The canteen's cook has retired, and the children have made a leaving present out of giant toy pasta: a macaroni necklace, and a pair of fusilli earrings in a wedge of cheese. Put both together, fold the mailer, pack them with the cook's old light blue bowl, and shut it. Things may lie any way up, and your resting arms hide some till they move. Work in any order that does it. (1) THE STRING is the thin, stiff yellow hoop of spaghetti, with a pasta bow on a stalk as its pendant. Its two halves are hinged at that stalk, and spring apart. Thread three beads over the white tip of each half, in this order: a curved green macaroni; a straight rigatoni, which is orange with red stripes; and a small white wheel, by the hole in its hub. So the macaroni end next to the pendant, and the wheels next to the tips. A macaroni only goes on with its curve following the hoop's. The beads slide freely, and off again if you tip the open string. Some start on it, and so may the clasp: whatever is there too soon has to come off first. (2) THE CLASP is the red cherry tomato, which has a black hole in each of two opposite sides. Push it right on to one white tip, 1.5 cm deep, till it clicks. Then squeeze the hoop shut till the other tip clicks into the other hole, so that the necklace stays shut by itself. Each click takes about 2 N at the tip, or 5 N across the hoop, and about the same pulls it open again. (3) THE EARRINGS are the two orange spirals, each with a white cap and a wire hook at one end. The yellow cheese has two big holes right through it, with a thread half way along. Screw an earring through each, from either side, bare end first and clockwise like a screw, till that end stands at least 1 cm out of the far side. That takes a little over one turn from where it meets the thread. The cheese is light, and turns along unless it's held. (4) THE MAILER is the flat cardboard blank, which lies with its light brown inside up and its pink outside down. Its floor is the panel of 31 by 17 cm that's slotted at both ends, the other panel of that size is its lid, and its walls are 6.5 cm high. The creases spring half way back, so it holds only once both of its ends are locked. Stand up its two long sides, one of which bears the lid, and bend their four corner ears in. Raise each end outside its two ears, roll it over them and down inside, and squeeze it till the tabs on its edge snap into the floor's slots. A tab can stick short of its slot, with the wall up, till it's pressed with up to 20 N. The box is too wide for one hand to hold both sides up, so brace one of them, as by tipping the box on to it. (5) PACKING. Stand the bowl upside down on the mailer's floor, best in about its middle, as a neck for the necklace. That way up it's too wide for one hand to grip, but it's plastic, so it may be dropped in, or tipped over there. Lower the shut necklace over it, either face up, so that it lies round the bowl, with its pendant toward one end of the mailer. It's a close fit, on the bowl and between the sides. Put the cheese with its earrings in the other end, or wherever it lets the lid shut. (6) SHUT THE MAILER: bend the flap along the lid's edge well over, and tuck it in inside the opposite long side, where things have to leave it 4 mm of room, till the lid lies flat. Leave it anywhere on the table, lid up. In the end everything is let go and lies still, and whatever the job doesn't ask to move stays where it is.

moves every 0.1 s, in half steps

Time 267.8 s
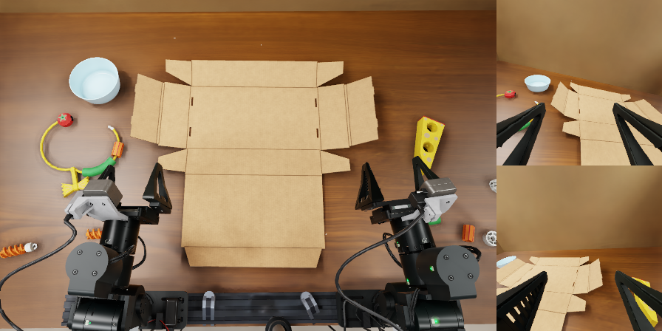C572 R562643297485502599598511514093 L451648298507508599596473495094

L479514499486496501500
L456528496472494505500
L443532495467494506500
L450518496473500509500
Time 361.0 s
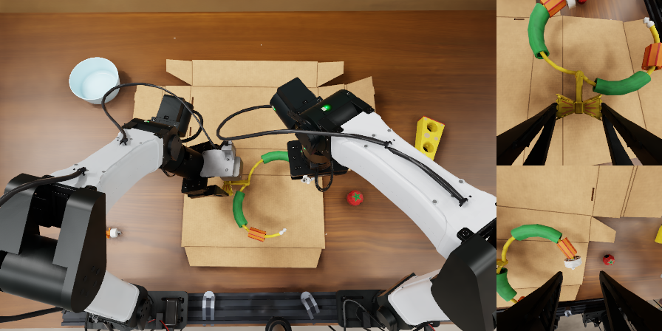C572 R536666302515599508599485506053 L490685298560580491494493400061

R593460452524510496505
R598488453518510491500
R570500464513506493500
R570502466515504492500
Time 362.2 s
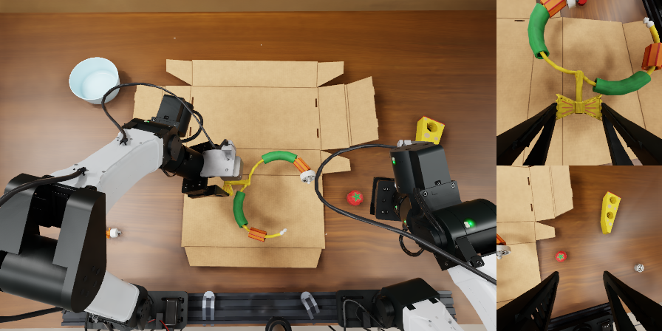C572 R571659288523589540597481487062 L490684298560579491494493400061

R567526461511500493500
R575528455513500495500
R547526466507494496500
R541532467506490499500
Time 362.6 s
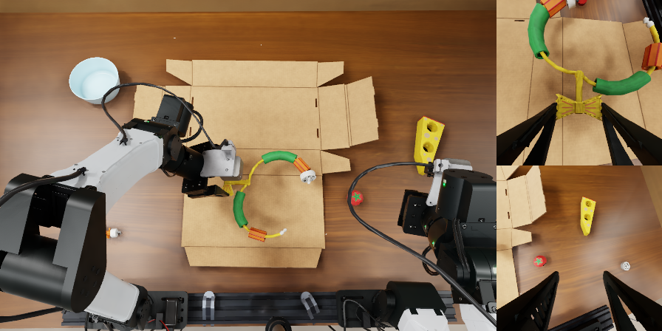C572 R584659284530582548595479478062 L490684298560579491494493400061

R545538466508490500500
R554538460512490499500
R527534475509482502500
R520536483509476502500
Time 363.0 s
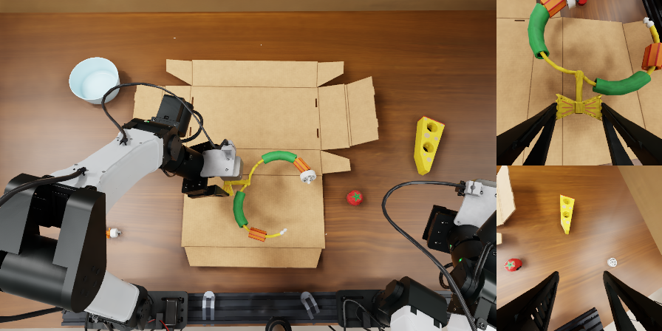C572 R598661277537577552592477469062 L490684298560579491494493400061

R527538485515476502500
R538542480519478502500
R513534495517472504500
R509534502520470505500
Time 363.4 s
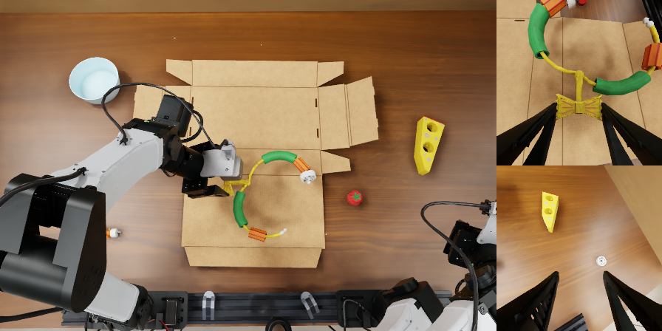C572 R609664271540573555591476465062 L490684298560579491494493400061

R520538499526474504500
R534544489528480504500
R500500500500500500500
R500500500500500500500
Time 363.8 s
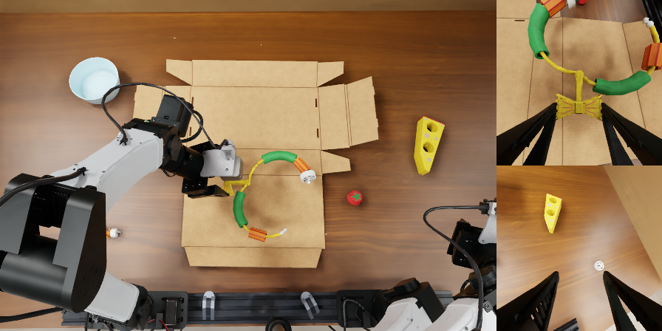C572 R610663272540572557591472471062 L490684298560579491494493400061

R500496508
R491496513504494499500
R487500507
R489500507
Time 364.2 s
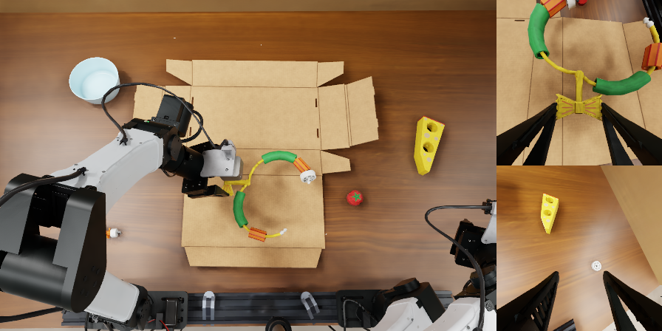C572 R611663272542571557591470471062 L490684298560579491494493400061

R489500507505498503500
R482510529504484509500
R477520549505472513500
R490542560507468521500
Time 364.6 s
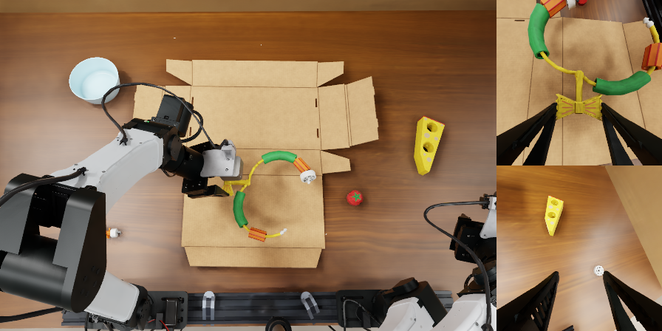C572 R611664276537571560593471476062 L490684298560579491494493400061

R502558559509466527500
R493552539506474525500
R501550514512482522500
R527540500522490515500
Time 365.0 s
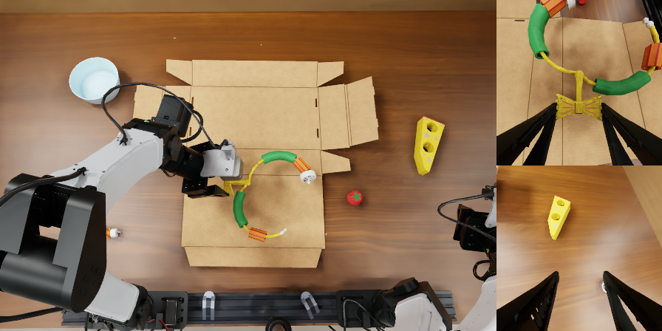C572 R616671281525572564597480484062 L490684298560579491494493400061

R517536496520492514500
R511542485521492518500
R521532478527498510500
R516530480525498510500
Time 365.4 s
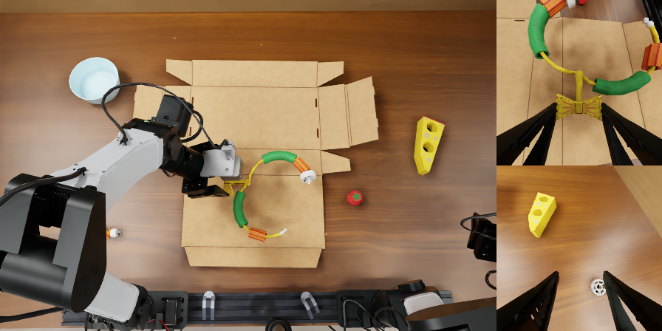C572 R625677278525569568597486480062 L490684298560579491494493400061

R502524473526500506500
R498518467527502502500
R497518464527504502500
R485514481521500503500
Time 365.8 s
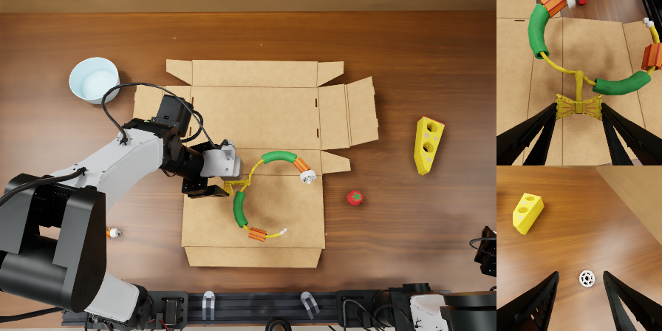C572 R631680271530562572595486472062 L490684298560579491494493400061

R481510488519498502500
R483508488519498502500
R484512483519500503500
R483510488517500502500
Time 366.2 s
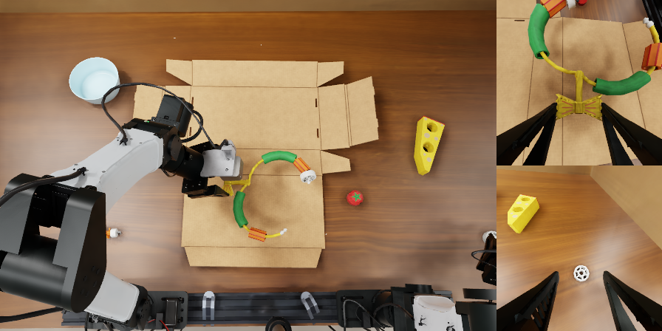C572 R633681266534557574594486468062 L490684298560579491494493400061

R482508494517500502500
R481508497517500502500
R478510495516500504500
R478510495516500506500
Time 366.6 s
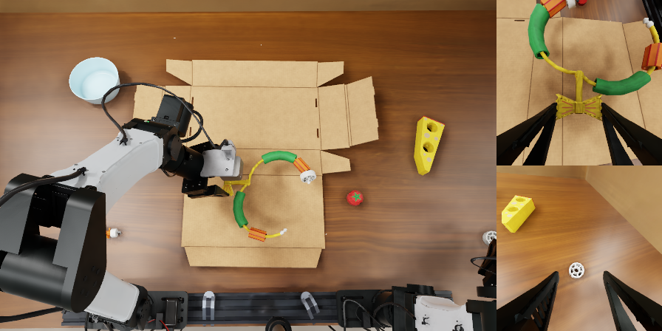C572 R634681264537554575593485465062 L490684298560579491494493400061

R479508497516498504500
R476506502514496505500
R475502508511496503500
R476502510511496503500
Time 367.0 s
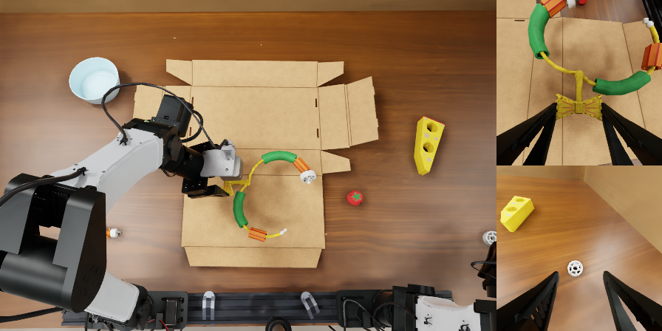C572 R635682263538553576592485464062 L490684298560579491494493400061

R475502508512496505500
R475504508512496505500
R479502507509498504500
R485502506505498505500
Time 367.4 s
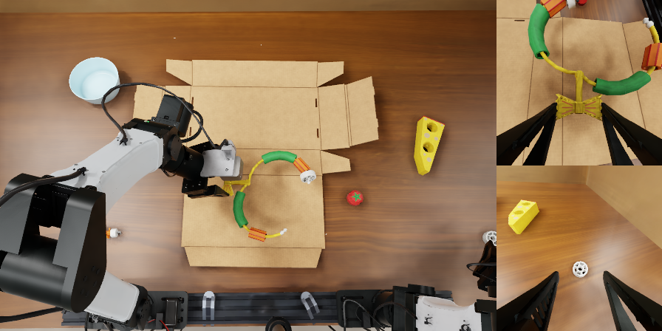C572 R632682263536551578593487465062 L490684298560579491494493400061

R494500501
hold
hold
hold
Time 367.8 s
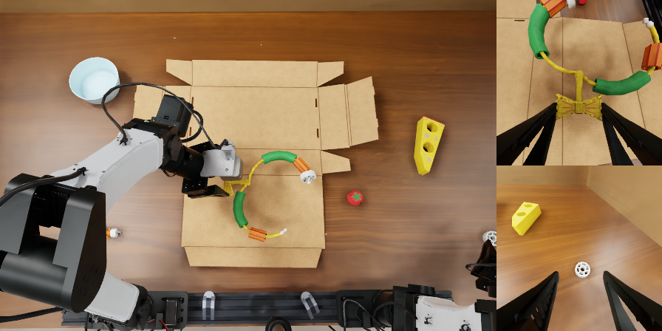C572 R631682264535550579593489465062 L490684298560579491494493400061

hold
R515522509497502505500
R525538517497504511500
R526550520495506520500
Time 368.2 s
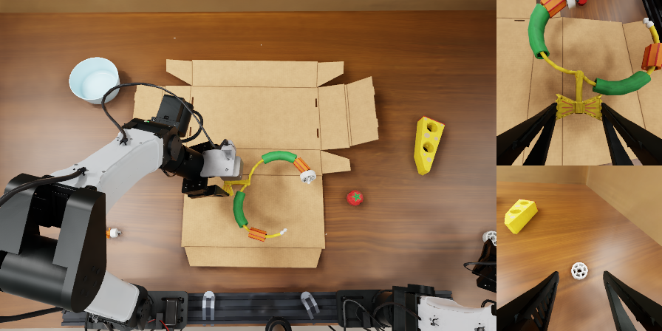C572 R634685265535550579593490465062 L490684298560579491494493400061

R516538515494506518500
R520528514495506512500
R524524515496506507500
R520526516496504507500
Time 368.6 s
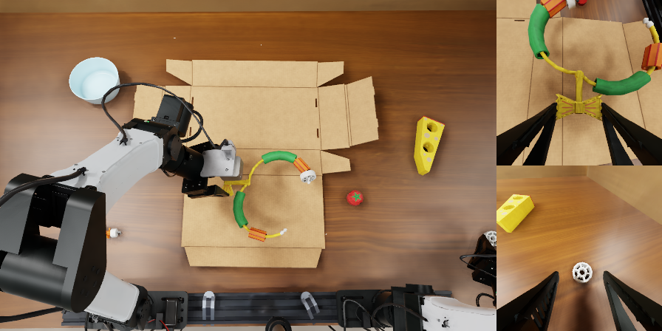C572 R635690267533553578593495464062 L490684298560579491494493400061

R518522514496504507500
R517518512497504505500
R517516512497504505500
R517516512497502505500
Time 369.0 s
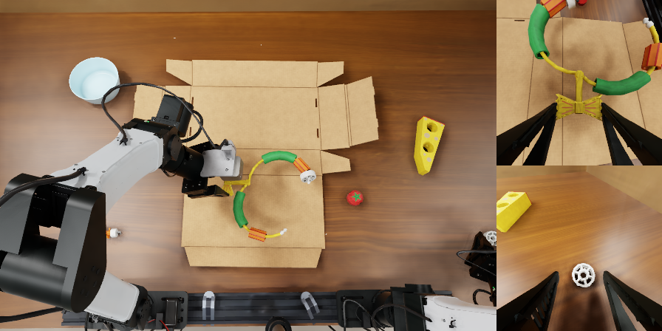C572 R635693269532554578593498463062 L490684298560579491494493400061

R517516512
R519512512
R515508509
R514504505
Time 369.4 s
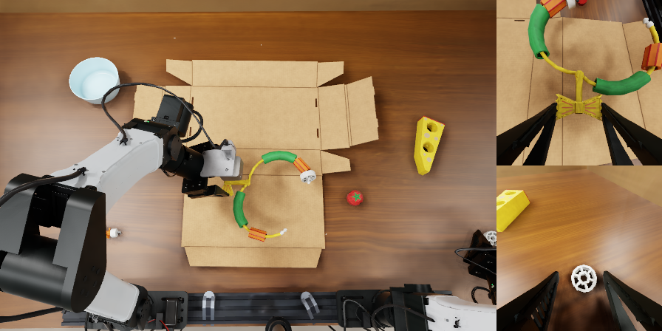C572 R636695270531554578593500464062 L490684298560579491494493400061

R513502503
R513502503
R513502503
R511502503
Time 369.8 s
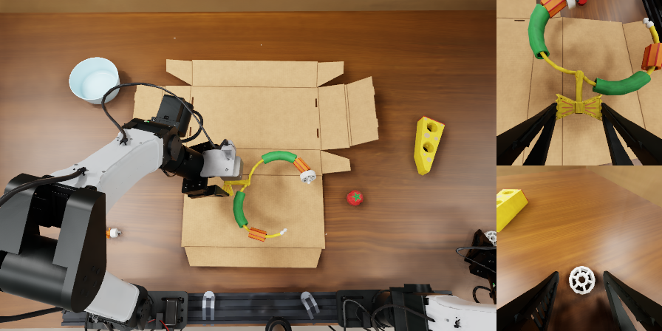C572 R636695270531555578593499463062 L490684298560579491494493400061

R507502502
hold
hold
hold
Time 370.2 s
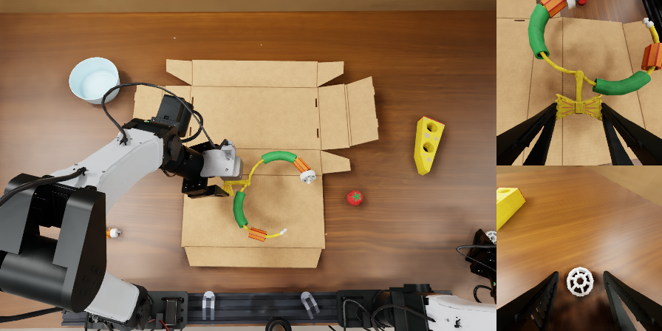C572 R637696271532555577593499463062 L490684298560579491494493400061

hold
R500500500500500500464 L495500487500492502490
R500500500500500502464 L491498473500482502490
R496470501499502502483 L489496464500476502490
